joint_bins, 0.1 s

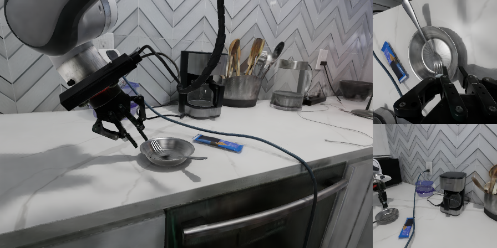R joints 10 22 18 -101 -28 94 50, 520 144 52, -20 -52 -83, 16 82 -55, 20. Camera 49 325 262, 79 -53 -32, -54 -84 6

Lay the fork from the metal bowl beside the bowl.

121 120 128 120 138 135 109 60
